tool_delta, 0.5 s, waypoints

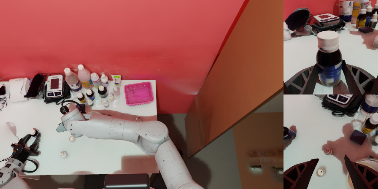R -350 1160 337, -37 89 28, 77 12 62, 51. L -559 1279 297, 28 31 91, 96 0 -29, 39. Camera 1310, 1 92 38, 100 -1 0

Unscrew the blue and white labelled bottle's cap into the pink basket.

R519508485500501508501 L500500500500500500461
